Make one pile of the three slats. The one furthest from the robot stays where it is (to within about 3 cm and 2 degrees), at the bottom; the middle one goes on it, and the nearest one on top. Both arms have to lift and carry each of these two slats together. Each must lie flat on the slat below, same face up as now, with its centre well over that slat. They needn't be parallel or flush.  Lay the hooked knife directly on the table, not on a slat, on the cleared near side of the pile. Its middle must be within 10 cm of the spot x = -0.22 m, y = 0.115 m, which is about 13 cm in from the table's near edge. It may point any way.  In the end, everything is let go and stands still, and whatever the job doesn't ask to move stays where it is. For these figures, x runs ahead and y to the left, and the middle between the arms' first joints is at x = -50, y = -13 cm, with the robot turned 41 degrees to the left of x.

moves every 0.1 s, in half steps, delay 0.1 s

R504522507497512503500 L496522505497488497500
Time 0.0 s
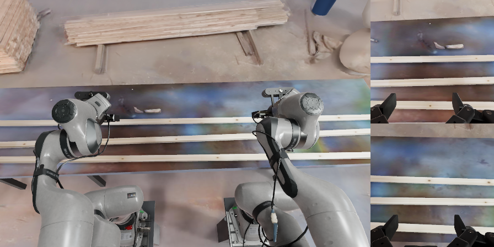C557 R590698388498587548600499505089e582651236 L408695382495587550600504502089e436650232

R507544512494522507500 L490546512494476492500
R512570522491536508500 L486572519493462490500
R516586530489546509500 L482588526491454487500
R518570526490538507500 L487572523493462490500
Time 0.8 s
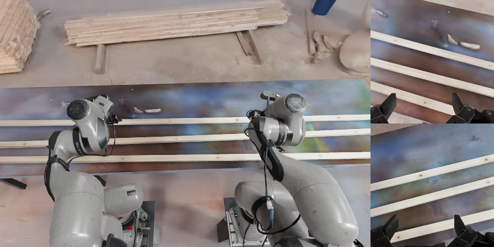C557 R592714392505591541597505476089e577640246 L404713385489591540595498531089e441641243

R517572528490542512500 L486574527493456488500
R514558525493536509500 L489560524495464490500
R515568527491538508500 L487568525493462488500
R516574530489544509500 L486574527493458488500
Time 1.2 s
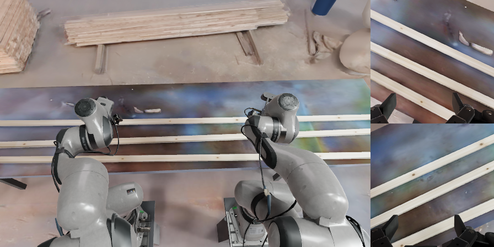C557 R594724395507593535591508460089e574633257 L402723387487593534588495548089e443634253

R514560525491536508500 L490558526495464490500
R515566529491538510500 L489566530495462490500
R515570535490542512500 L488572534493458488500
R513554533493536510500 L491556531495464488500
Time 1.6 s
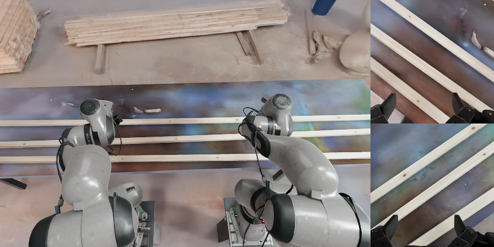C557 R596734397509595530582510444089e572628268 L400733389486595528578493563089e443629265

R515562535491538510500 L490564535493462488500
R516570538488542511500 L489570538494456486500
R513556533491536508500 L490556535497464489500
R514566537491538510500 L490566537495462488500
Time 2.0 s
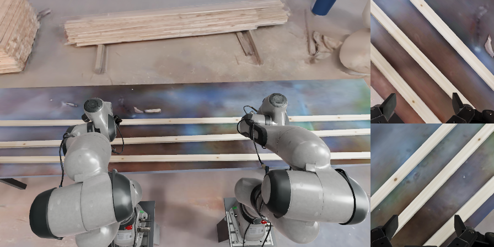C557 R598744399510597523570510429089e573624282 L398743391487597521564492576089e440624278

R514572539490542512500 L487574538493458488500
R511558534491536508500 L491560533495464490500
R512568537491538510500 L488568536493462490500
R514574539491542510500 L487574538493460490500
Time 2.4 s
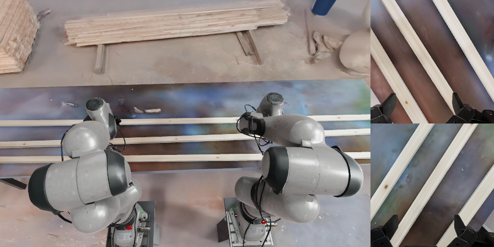C557 R599754402509598517556509418089e575622296 L397753393489598515548492587089e435622292

R513560535491534508500 L488560536494466492500
R517568536491538508500 L487568538495464490500
R518574538489540509500 L487574540495460488500
R517560534492534506500 L488560534496466491500
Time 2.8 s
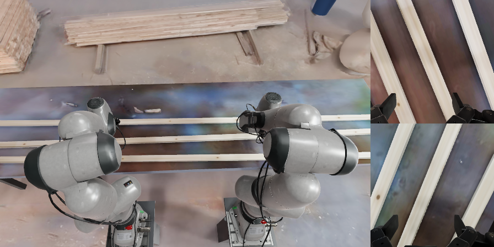C557 R600763405506599511539508408089e579623310 L395763396492599508532495595089e427623304

R515562534492532506500 L490562535496466491500
R515558534492532506500 L490558535496468493500
R514554531494530507500 L491554533496470493500
R515546529495526505500 L491546531498474493500
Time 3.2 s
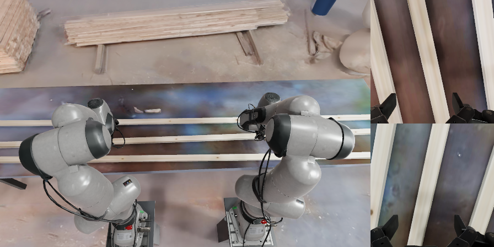C557 R601772408503600505524504403089e584625321 L394772398495600503515497599089e418625314

R516538525495522503500 L490538528497478495500
R514532523497520503500 L488530526499482496500
R513526518498516501500 L490524522501484498500
R514522516498516501500 L490520520501486498500
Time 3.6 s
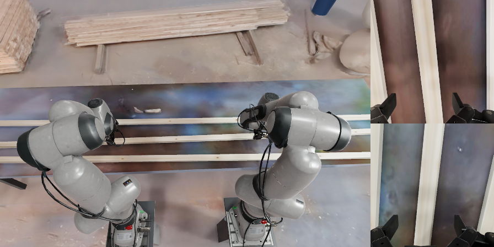C557 R602778410501600502514502401089e587628329 L393779400499600501505499600089e412628321

R512518516498514501500 L491516518500488500500
R512518516498514501500 L491516518500488500500
R512518516498514501500 L493516517500488500500
R511512513498510501500 L494510515500490500500
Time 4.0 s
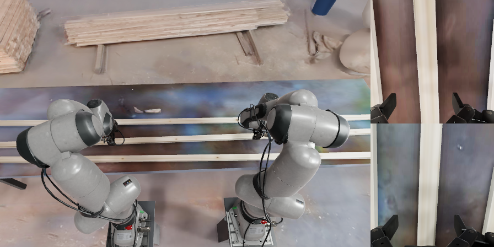C557 R603781411500600501509501400089e588630332 L392782401501600499499501600089e409630324

R509508511500508500500 L496506513501494502500
R508502509 L496500513
R507498506 L499496512
R507496506 L499494512
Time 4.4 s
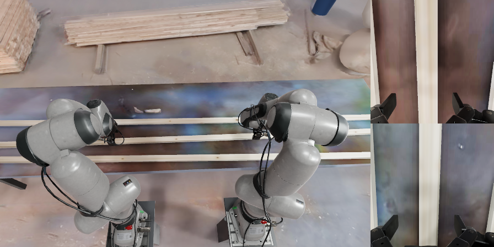C557 R603783412500600500506500400089e589631334 L392783402502600499496501600089e407631326

R507496506 L499494512
R505498505 L499496510
R503498503 L498496506
hold
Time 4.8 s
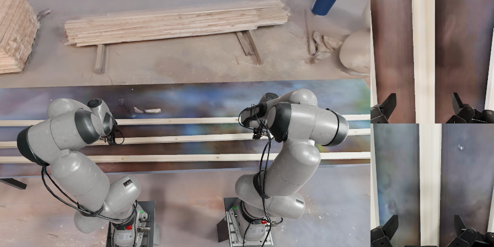C557 R604782412500600501505501400089e589631334 L392783403500600500496500600089e408631326

hold
hold
hold
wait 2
R499514496500500500481 L501512496500500500481
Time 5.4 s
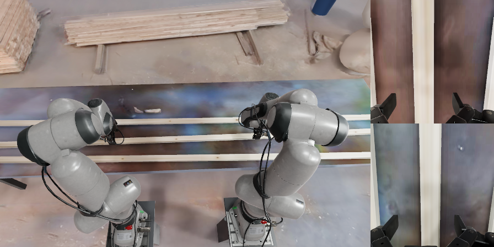C557 R604782412500600501504501400089e589631334 L391783403500600500496500600089e408631326

R500526494500500500481 L502522494500500500481
R500534492500500500484 L502532494500500500484
R499530489498500499495 L504530493499500498495
R498528491 L506532493
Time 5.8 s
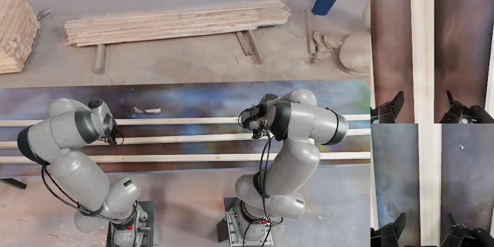C557 R604785412500600501504501400070e590632336 L391784403499600500496500600070e407631327

R500524494 L505528497
R499522496 L502526499
R501522496 L502526501
R501522498 L502526501
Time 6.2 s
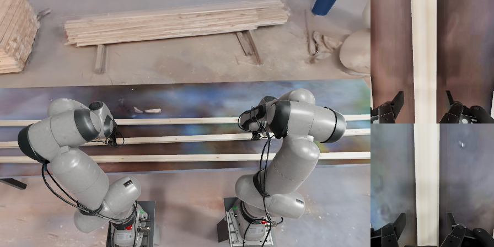C557 R604789411500600500504500400070e591633338 L391788402500600500496500600070e406633329

R501520498 L502524501
R500514500 L503518503
R500508500 L503514503
L501508504
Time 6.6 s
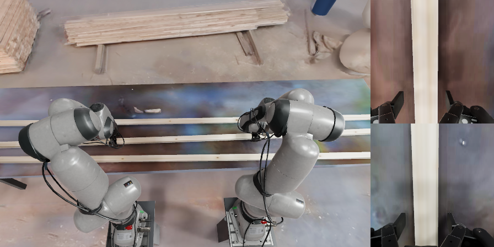C557 R604791411500600500504500400070e591634340 L391790402500600500496500600070e405634330

L501506504
L501506504
L501506504
L501506502
L499506502
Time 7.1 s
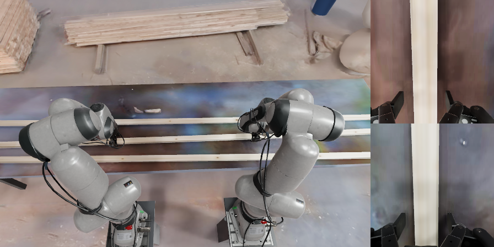C557 R604791411500600500504500400070e591635340 L392790402500600500496500600070e405634331

hold
hold
hold
hold
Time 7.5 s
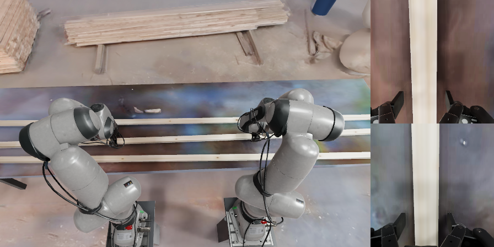C557 R604791411500600500504500400070e591635340 L391791402501600499496501600070e404635331

hold
hold
R500500500500500500460 L500498500500500500460
R500500500500500500460 L500498500500500500460
R500500500500500500460 L500498500500500500460
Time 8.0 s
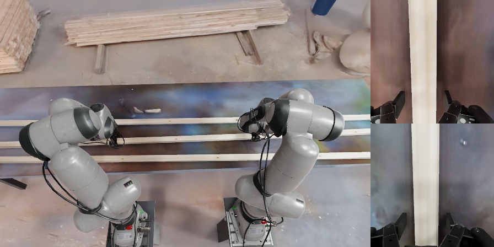C557 R604791411500600500504500400061e591635340 L391791403501600499496501600061e404635332

R500500500500500500460 L501498498500500500460
R500500500500500500460 L501498498500500500460
R500500500500500500461 L500498500500500500462
R500500500500500500461 L500498500500500500461
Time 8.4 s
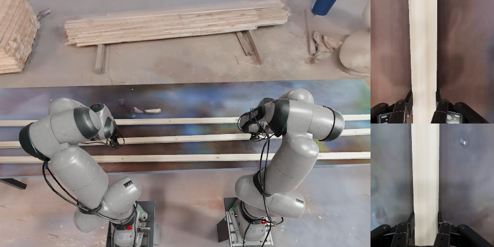C557 R604791411500600500504500400039e591635340 L391791403501600499496501600039e404635331

R500500500500500500461 L500498500500500500461
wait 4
R500484500 L500480500
R500468500 L500462500
R499440502 L501432502
R499412504 L500402506
R497390526 L498384535499502502490
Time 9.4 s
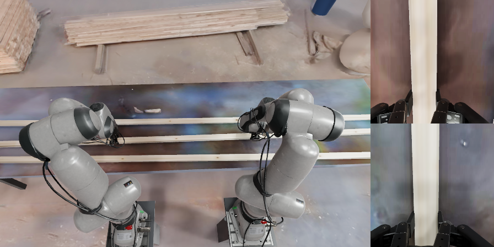C557 R604790412500600500504500400039e591634340 L392789403501600500496500600039e405634330

R495374548 L494380559
R490392570 L491408581
R489416582501502502490 L490440593
R490442578 L491470589501502498490
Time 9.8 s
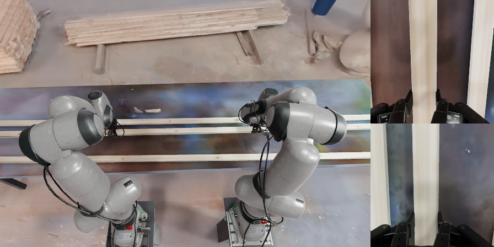C557 R604779419501600500504500400039e589631336 L392775412499600500496500600039e410630326

R491466581 L493492591
R492480587 L493506596
R490488585 L492510593
R491506583 L492526593
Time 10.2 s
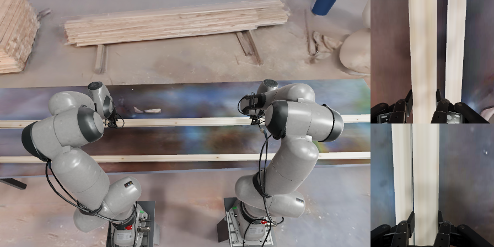C557 R604775430501600502503502400039e589633339 L391772424500600502497498600039e408633330

R493516577 L492536587496502499490
R493516560 L495538569
R496520545 L496546551
R496518530 L497546532
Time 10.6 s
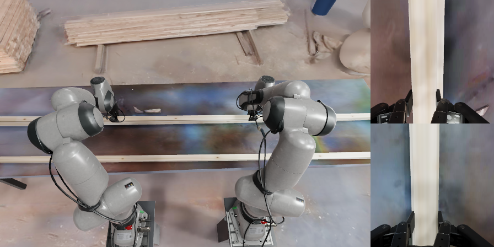C557 R603780439500600502503502400039e591639347 L390776435500600502498498600039e404639338

R495512519 L496536522
R496510515 L496530513
R494508513 L495522511
R494502513 L495514511
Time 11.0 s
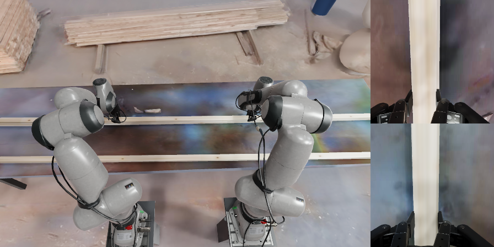C557 R603784441500600500502500400039e591642351 L391783437501600500498500600039e402644344

R494502513 L495510511
R494504513 L495510511
R494504513 L495508511
R494504513 L495508511
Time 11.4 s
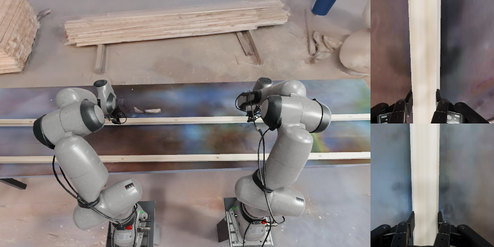C557 R603786441500600499502499400039e592644352 L391786437501600499498501600039e401646345

R494502513 L495504511
R494502513 L495502511
R494500513 L495498509
R495500511 L495498509
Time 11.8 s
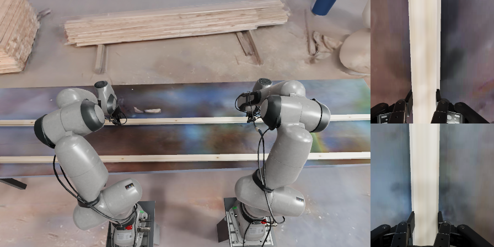C557 R603788441500600499502499400039e592644353 L391788437501600499498501600039e401647346

R495500511 L495498509
R495500511 L495498509
R495500511 L495498509
R495500511 L495498509
R495500511 L496498507
R495500509 L496498505
R496500507 L497498503
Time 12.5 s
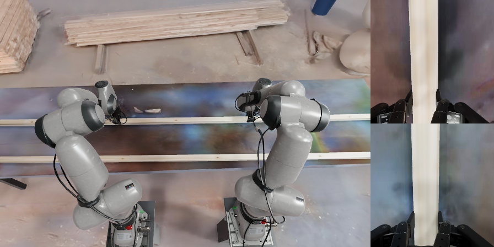C557 R603788442500600500502500400039e592644353 L390788438500600500498500600039e401647347

R497500503
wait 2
L499498498
L499498498
L499498498
L499498498
L499498498
L499498498
R498500499500500500531 L499496498498500499531
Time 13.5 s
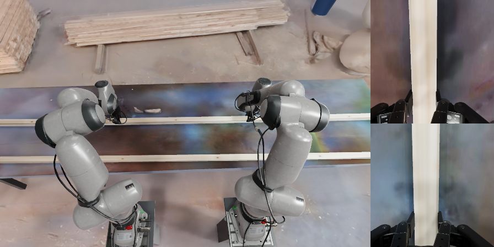C557 R603788443500600500502500400039e592645353 L390788438500600500498500600039e401647347

R498498499500500500531 L499496498498500499531
R498496499500500500531 L499494498498500499531
R500496494498502501523 L502498492498500499523
R505472491498502501513 L504480487498500499513
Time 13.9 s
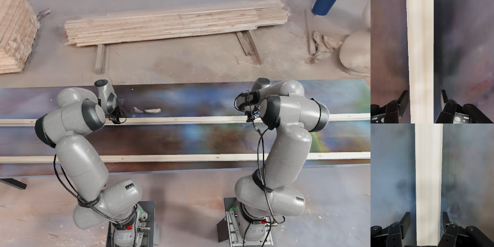C557 R602788444500600501503501400061e591645353 L389786440500600501498499600061e401647346

R508448488 L507460483
R509424455 L507438452
R509406419 L512424422
R510420384 L518444393497502495500
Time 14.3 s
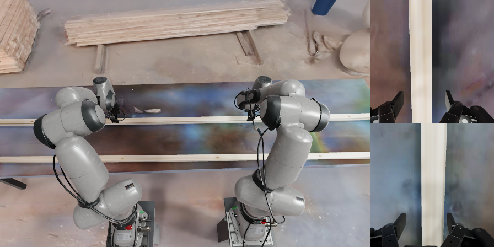C557 R602783445500600503503503400069e591643351 L388780440498600501497499600070e403644343

R510442362494502500500 L520468373497502495500
R511464351494502500500 L520490366496504493500
R509478351496502501500 L521504369498504493500
R510484357 L521508377502504494500
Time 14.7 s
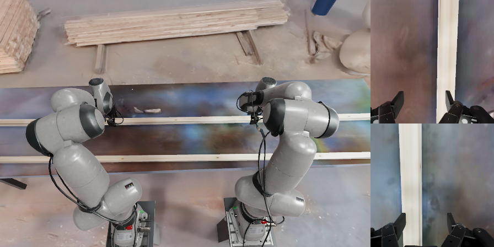C557 R602777432500600502503502400069e589635341 L389773426498600499497501600070e407635334

R510484362 L520508381504504495500
R510484362 L519506383504504495500
R512482364 L519504383503504497500
R511482366 L516502384505504497500
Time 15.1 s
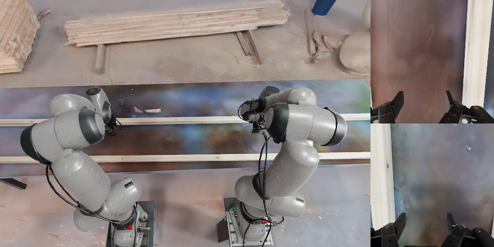C557 R603777416499600501503501400069e587630332 L390774411499600498497502600070e411630325

R511482366499504498500 L516500386505504497500
R511482366 L514500385505504497500
R509482367 L513500387504504499500
R508486369 L512502387504504499500
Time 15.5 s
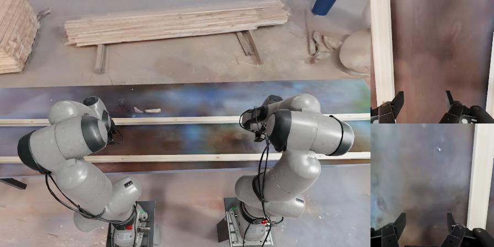C557 R604777401500600500503500400069e585626323 L391774396500600498497502600070e416626317

R509488376 L512504393504504499500
R510490386 L509506405504504501500
R510492401 L505506418506504502500
R509490426 L501504444506504502500
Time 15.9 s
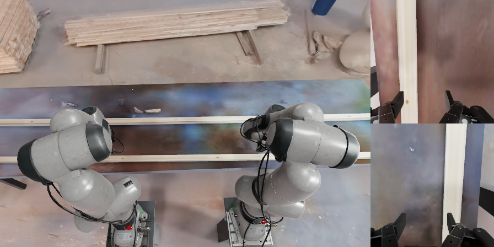C557 R604777387500600500503500400069e583623314 L392775382501600498497502600070e421624309

R506500441 L501512459506504500500
R505508454 L501520469
R506516458 L501526473
R507518460 L500528477
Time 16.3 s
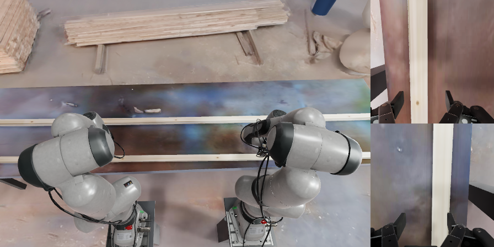C557 R604778382500600501503501400069e582623310 L393776377500600499498501600070e423623306

R509518463 L502528480
R510520465 L501530482
R509520467 L501532484
R509520467 L501534484
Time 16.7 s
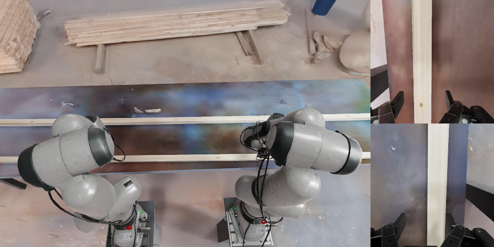C557 R604780380501600502503501400069e582623311 L393778375500600499498501600070e423623306

R508516471 L499530487
R508512473 L499524489
R507508475 L498520491
R507504477 L496516493
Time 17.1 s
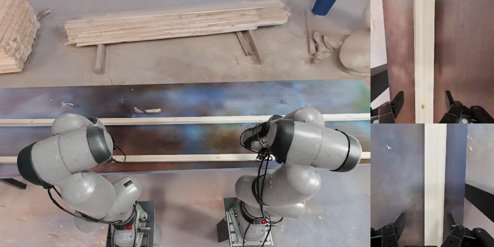C557 R604782379500600501503501400069e583623313 L393780374500600500497500600070e422623308

R509502477 L496514493
R509502477 L496514493
R507502481 L498514493
R504500487 L501510496
